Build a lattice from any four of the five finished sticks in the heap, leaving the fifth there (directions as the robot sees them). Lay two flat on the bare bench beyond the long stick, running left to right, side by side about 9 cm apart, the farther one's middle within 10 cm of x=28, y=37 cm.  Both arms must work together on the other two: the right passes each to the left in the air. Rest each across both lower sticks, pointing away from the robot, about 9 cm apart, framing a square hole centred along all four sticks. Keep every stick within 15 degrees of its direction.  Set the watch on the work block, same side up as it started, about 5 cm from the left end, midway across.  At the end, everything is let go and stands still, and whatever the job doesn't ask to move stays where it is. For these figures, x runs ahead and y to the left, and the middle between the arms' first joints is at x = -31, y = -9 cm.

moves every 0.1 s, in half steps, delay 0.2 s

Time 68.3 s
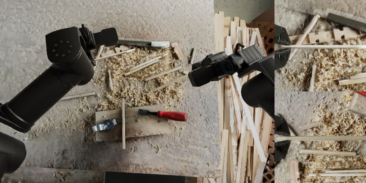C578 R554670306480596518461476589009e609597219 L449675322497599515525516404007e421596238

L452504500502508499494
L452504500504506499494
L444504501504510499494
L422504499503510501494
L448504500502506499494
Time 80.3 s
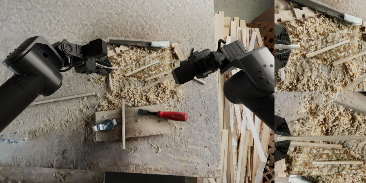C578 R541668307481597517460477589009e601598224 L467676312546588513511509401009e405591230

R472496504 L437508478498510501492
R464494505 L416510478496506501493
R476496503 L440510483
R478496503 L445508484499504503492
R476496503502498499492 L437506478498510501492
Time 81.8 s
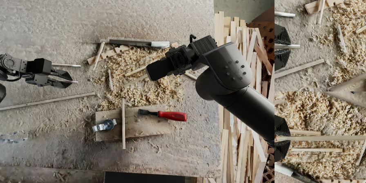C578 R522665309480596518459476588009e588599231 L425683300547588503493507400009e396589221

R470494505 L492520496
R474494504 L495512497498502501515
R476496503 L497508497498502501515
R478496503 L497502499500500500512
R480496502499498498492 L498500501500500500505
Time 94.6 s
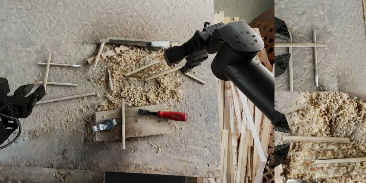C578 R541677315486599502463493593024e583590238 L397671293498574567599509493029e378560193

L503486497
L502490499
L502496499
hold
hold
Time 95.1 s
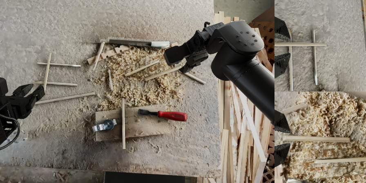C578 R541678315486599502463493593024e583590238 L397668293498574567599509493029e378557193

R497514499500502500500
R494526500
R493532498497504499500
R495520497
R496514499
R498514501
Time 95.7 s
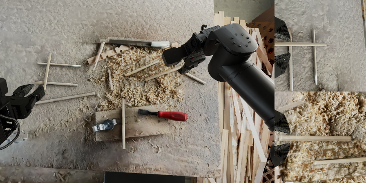C578 R540682315486599502465494593024e580591238 L398668292498575567599509493029e378557193

R499516498
R497514499500502500500
R500510500
R500510500
R500510500
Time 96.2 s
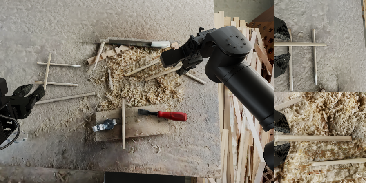C578 R539685315486599502466494594024e577592238 L398668292498575567599509493029e378557193

R499512498
R500508500502500499476
R502502499502500499476
R502500499500500500484
R504500501499500498489
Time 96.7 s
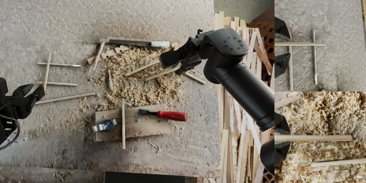C578 R539687315486599502466493594015e576593238 L398668292498575567599509493029e378557193

R503500501499500498489
R500498500500500500489
hold
hold
hold
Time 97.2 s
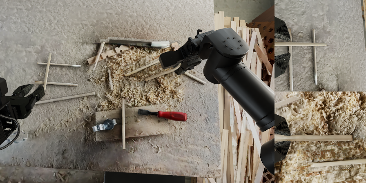C578 R539687315486599502466493594012e576593238 L398668292498575567599509493029e378557193

hold
R500494500
R501490502
R499470503
R499452503
R497442505
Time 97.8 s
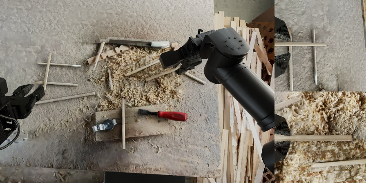C578 R539686315487599502466494594012e577592238 L398668292498575567599509493029e378557193

R499444504
R499466504
R501486504
hold
hold
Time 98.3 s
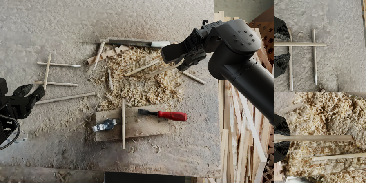C578 R539675315486599502466493594012e583589238 L398668292498575567599509493029e378557193

hold
R479494498503498501490e498502501
R429482493509492501490e493508498
R373464483516486505490e484514496
R336448469520482511490e480518496
R346442464521484512490e480516496
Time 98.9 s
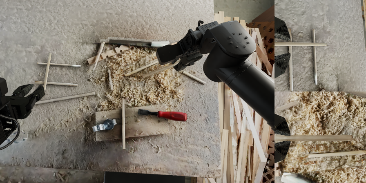C578 R532673315486599506464489593012e582590238 L398668292498575567599509493029e378557193

R392456470516490510490e487512498
R451480484506496505490e493506498
R488496495
hold
hold
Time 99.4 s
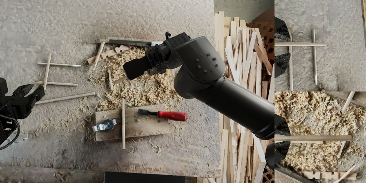C578 R506663309479596516458476588012e579593237 L398668292498575567599509493029e378557193

hold
L517502501500504500500e500506500
L561504502499518496500e500518500
L620504503500538492500e500534500
L668498502503554489500e501548502
L693492495503562491500e504558507
L700480490505568496500e509564514
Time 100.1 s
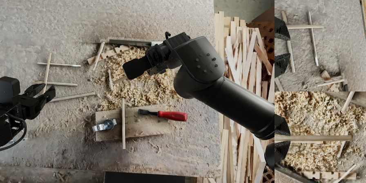C578 R506663309479596516458476588012e579593237 L414669292513575565596506474029e378562193

L690468491511570501500e513566521
L666460495514566504500e518564526
L639458501514558510500e522560531
L609452512517546514500e523552535
L584452520517536514500e523542533
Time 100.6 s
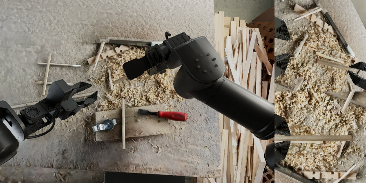C578 R506663309479596516458476588012e579593237 L458665289547573550564510424029e381576197

L558462518514524510500e519530528
L536472514510514505500e512518517
L514490504503506501500e506508506
L505498503
hold
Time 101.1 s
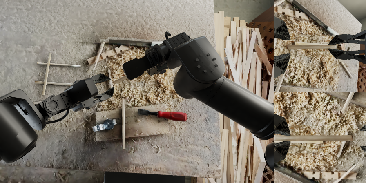C578 R506663309479596516458476588012e579593237 L474657292552572545542524413029e385585204

hold
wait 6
L509512508
L517526516
L524534518
L524536518
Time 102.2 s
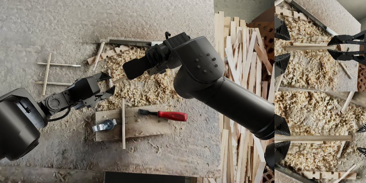C578 R506663309479596516458476588012e579593237 L475658294552572546542524413029e386587205

L516522510
L511516503
L508514506
L507512502500500500471
L504506499500500500471
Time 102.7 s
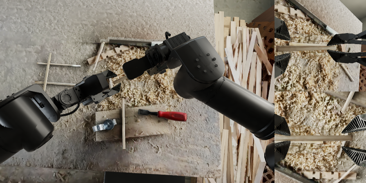C578 R506663309479596516458476588012e579593237 L479663297552572545542524413029e390593208

L501502497500500500480
L499502498500500500489
L499502498500500500489
L499502498500500500489
R500500500500498500514
R500500500500498500513
R502496499500500500511
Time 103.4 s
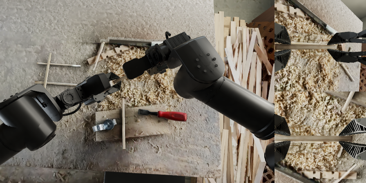C578 R506663309479596516458476588013e579593237 L480664297552572545542524413012e391594208

R504492499500500500505e508486506
R504484499502500499523e513482507
R508478504504500499522
R504478501502500499517
R506484500500500500507
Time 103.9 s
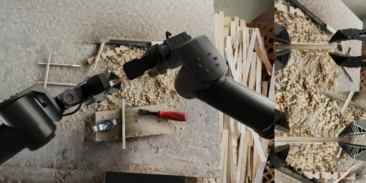C578 R506661309479596516458476587033e580591238 L480664297552572545542524413012e391594208

R504484501
R504486501
R503484501
R504486501
R503488503
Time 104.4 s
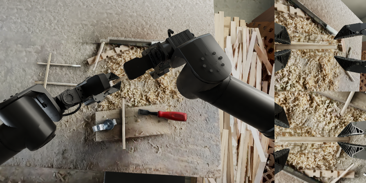C578 R507658308479596516458476587045e582590238 L480664297552572545542524413012e391594208

R503494501
R501496502
hold
hold
hold
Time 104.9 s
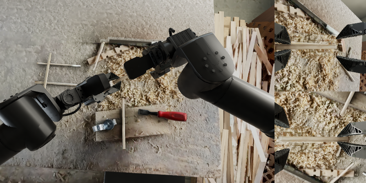C578 R507657308479596516458476587045e582589238 L480664297552572545542524413012e391594208

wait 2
L481504500499488498490
L460508500497478497490
L439512498497470497490
L429514499497466497490
L455512497497478497490
L455510497497478497490
L441510499498468494490
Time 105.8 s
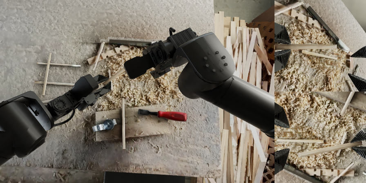C578 R508656308479596516458476587045e582589238 L468667297543572554561521423012e387592202

L452510500497478499490
L453512496497478497490
L437512501496468495490
L449514499497478499490
L453512498497478497490
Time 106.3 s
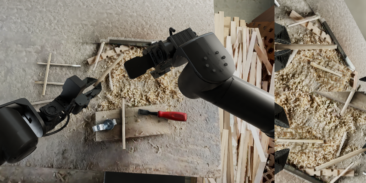C578 R508656308479596516458476587045e582589238 L456669296533572561578516439012e385589198

L437512501496468495490
L450512501497478499490
L451512498497478497490
L437512501498468494490
L448510501497478499490
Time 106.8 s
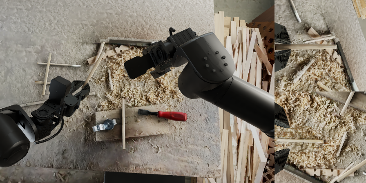C578 R508656308479596516458476587045e582589238 L444673296522572565589512457012e383586195

L453512496497478497490
L437512501496468495490
L449512499497478499490
L454514500497482499490
L441520499499474496490
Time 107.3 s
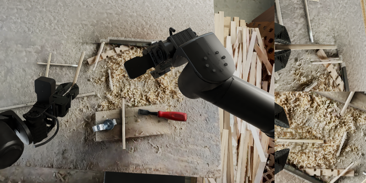C578 R508656308479596516458476587045e582589238 L430676295509574567598507479012e381583192

L439536500499480498490
L451546496498490501490
L470542497
L482534497
L494524500
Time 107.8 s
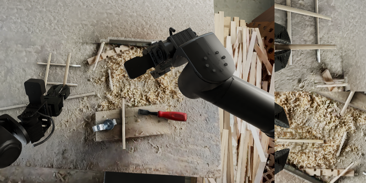C578 R508656308479596516458476587045e582589238 L418683295500574567600506493012e382585191

L496516501
L501506502499500498514
L501502502499500498514
L501500502500500500512
L501498502500500500505
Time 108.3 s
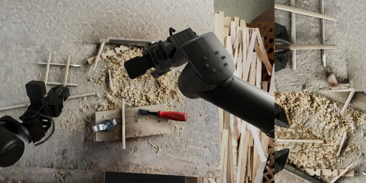C578 R508656308479596516458476587045e582589238 L416687295500574567600506493016e383587190

L500486500
L499474498
L495452489
L492436481
L490424474501502502521
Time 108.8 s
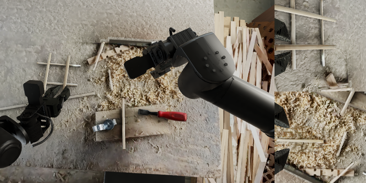C578 R508656308479596516458476587045e582589238 L416684294500575566600505493024e382582191

L490422468501502502521
L490434468501502502536
L491450465496502501526
L497476476496502501517
L498488494501502502507
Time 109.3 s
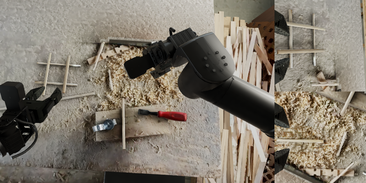C578 R508656308479596516458476587045e582589238 L413666288500574567600505494053e378556196

L504500499
hold
hold
hold
hold
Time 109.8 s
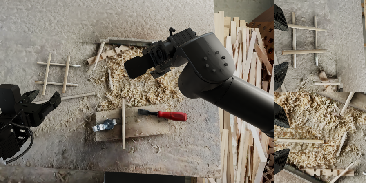C578 R508656308479596516458476587045e582589238 L412664286500574567600506493065e379549197

hold
hold
hold
hold
hold
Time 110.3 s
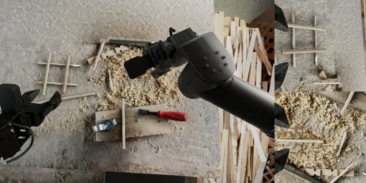C578 R508656308479596516458476587045e582589238 L413664287500574567600506493065e379550197

hold
hold
hold
hold
hold
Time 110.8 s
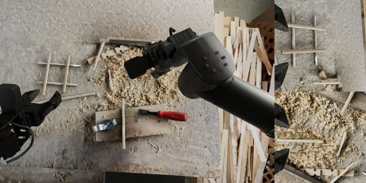C578 R508656308479596516458476587045e582589238 L413663287500574567600506493065e379550197

done
